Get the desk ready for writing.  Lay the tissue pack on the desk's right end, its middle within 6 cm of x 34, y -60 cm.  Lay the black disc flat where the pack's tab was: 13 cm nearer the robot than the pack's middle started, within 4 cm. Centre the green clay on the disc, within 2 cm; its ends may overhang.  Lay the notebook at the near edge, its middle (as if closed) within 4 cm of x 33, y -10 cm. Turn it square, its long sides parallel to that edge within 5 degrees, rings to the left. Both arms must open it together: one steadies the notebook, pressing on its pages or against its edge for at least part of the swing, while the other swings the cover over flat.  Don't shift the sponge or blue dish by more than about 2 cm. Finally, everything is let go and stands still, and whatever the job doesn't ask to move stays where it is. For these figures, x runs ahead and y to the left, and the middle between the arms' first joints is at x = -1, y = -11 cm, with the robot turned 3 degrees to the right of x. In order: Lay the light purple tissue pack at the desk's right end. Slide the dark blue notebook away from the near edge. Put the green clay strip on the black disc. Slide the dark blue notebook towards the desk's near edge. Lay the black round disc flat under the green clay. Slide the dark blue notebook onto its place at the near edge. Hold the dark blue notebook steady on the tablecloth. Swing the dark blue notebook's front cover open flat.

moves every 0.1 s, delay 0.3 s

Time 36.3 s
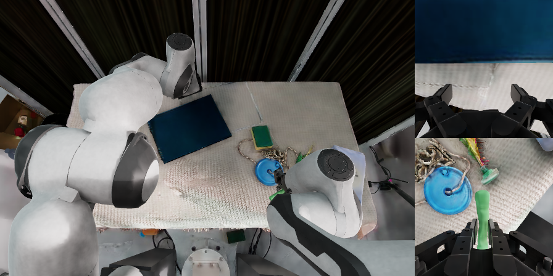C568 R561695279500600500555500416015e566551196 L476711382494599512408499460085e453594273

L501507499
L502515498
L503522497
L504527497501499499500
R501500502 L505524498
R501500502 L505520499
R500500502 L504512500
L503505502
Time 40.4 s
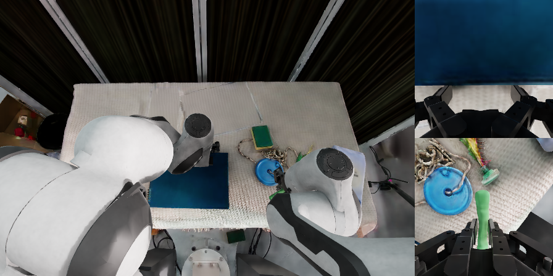C568 R561695279500600500555500417015e566551197 L494720321500599514400499502085e457571253

L493496481
L494494490
L494492497
L495477498
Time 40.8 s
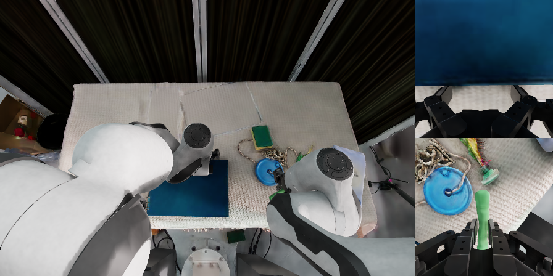C568 R561695279500600500555500417015e566551197 L493719315499599514400499502085e457569250

L495463500
L481448502499500499500
L467438503497501500500
L442452506495501500500
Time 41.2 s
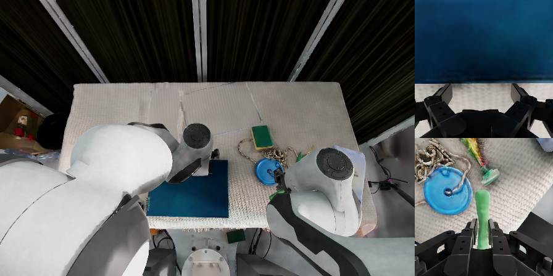C568 R561695279500600500555500417015e566551197 L493717316500599514400499501085e455567248

L424470506494501500500
L414488505493501500500
L412500505492501499500
L416504505492502499495
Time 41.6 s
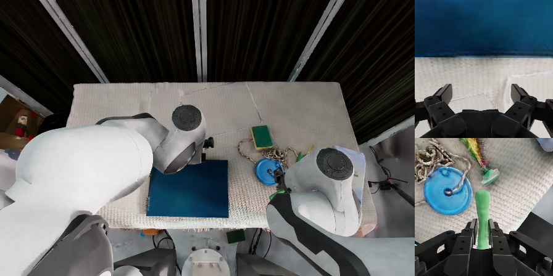C568 R561695279500600500555500417015e566551197 L485704322499599513400499500085e449562242

L420504508493502498495
L428503510493502498495
L434503513493502498500
L452504511494502498500
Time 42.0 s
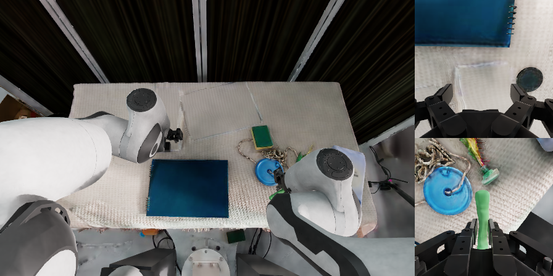C568 R561695279500600500555500417015e566551197 L457703326498600507400498500082e440561242

L467505508495502498500
L486505503497502498500
L497504499497501498500
L502503497498501498500
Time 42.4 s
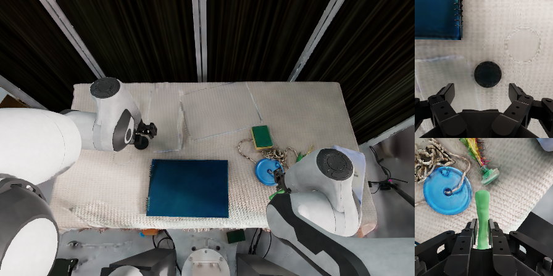C568 R561695279500600500555500416015e566551197 L436703330498600502400498500079e434562244

L503501496498501498500
L503501496498501498500
L503500496498501498500
L503500497
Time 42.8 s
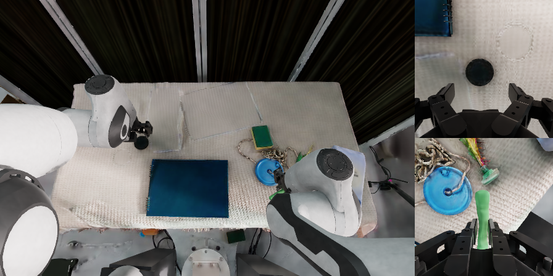C568 R561695279500600500555500416015e566551197 L433704332498600501400498500079e433563246

L502500498
L502500499
hold
hold
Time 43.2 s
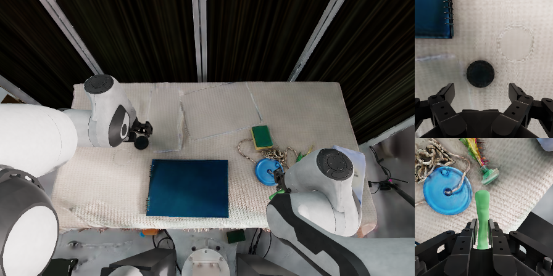C568 R561695279500600500555500416015e566551197 L434704331499600500400499501079e433563246

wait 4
L500506499
L500513499
L500527499
L500540500
L500540502
